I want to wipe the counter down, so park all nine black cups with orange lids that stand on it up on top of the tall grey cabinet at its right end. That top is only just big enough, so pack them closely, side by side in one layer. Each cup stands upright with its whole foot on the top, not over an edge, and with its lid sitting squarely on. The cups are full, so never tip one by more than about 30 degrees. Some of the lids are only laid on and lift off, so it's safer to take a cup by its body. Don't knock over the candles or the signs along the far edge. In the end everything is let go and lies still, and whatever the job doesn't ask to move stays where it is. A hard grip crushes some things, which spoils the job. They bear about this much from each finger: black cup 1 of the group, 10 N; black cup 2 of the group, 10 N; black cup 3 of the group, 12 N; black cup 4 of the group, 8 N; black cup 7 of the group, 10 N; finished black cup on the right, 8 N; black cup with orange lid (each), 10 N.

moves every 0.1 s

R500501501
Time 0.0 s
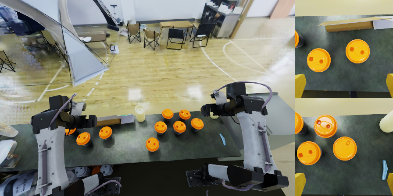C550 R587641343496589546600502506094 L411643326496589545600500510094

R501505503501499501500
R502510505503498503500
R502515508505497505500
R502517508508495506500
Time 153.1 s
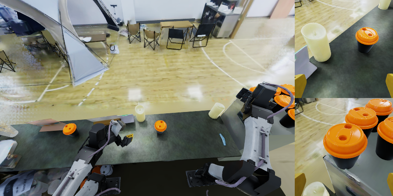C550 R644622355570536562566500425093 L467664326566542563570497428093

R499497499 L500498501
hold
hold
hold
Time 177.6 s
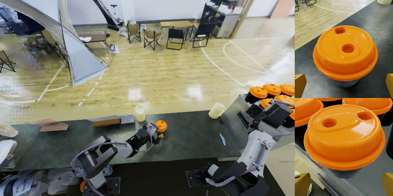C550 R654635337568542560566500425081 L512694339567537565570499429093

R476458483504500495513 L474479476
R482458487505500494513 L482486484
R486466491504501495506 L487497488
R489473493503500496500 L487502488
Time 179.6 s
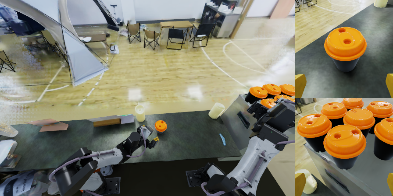C550 R645621330570536561565501424093 L504687331567537565570499429093

hold
L497500501
L491497507500497501500
L482491515499494501500
L471484523499490501500
L460474532500486500500
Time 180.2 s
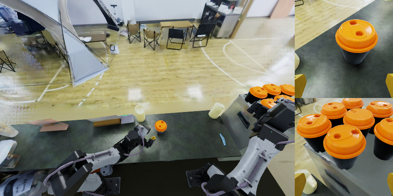C550 R646621330570536561565501424093 L497688334560543567575499434093

L453465535501484499500
L446458536502481498500
L439452533503480498500
L433451528503479498500
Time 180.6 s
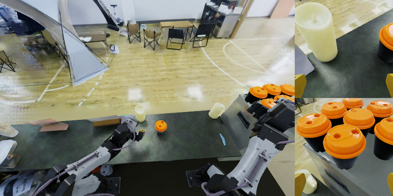C550 R646622330570536561565501424093 L476681341543548576587499451093

L428451520503478499500
L427452511502478499500
L429454503502478499500
L432455496503479499500
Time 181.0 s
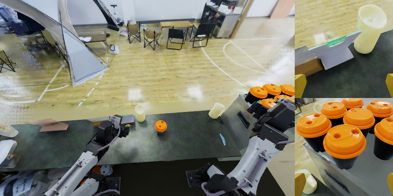C550 R646622330570536561565501424093 L450672341521552582597499476093

L438459489503480500500
L445463484503481500500
L453466483503484500500
L461470485503486500500
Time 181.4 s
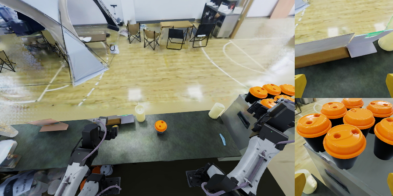C550 R646622330570536561565501424093 L433666333504555584600499496093

L471474488504489500500
L482478494504493500500
L490482499504496500500
L494482503504497500500
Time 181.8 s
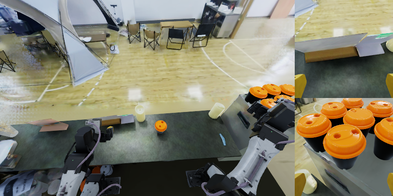C550 R646622330570536561565501424093 L428662329498553585600499503093

L496485504503498500500
L496485504503498500500
L496485504503498500500
L496485504503498500500
L496489504
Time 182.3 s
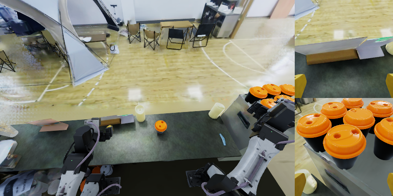C550 R646622330570536561565501424093 L427659329498551586600499503093

L497495503
L498499502
hold
hold
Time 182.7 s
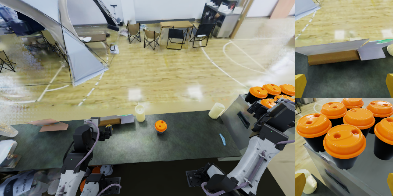C550 R646622330570536561565501424093 L427659330497551586600499504093

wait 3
R498502504500498500500
R493506513500495500500
R485514527500489500500
R476524541500483500500
R465541552497478502500
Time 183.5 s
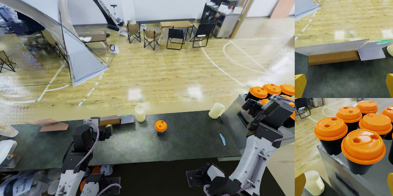C550 R640622339564532570574501432093 L426659330496551586600499505093

R450553559496473503500
R435559562496468502500
R421564559495465502500
R407569551495462501500
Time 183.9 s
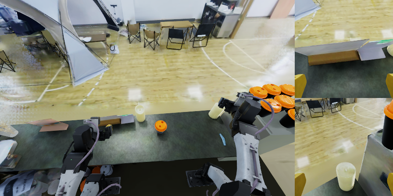C550 R617637359535532588593502462093 L426659330496551586600499505093

R395571540495461501500
R387573525495459500500
R384573508495459500500
R385573491495459499500
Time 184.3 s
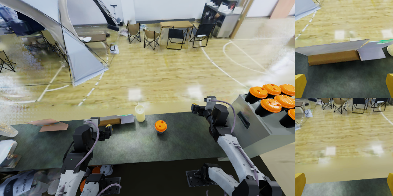C550 R579655367493532594600502507093 L426659330496551586600499505093

R389570475495460498500
R399566461495462498500
R411561452495465498500
R426556447496468498500
